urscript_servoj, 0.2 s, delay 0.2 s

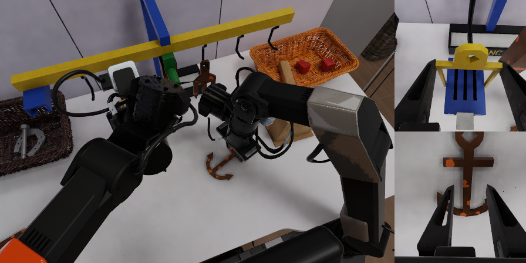R joints 35 121 -101 67 -1 107, 293 -128 48, 0 0 -100, -95 -31 0, 32. L joints -49 110 -106 32 42 -28, 395 68 242, 86 0 -51, 2 -100 2, 65. Camera 89 50 655, 43 -16 -89, -34 -94 0
servoj([0.6119, 2.1119, -1.7567, 1.1661, -0.0123, 1.8689]) # right
rq_move(170) # right
servoj([-0.8562, 1.9207, -1.8533, 0.5636, 0.7384, -0.4914]) # left
rq_move(84) # left

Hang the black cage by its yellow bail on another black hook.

rq_move(173) # right
servoj([-0.8181, 1.9646, -1.8669, 0.5156, 0.7100, -0.4639]) # left
rq_move(193) # left
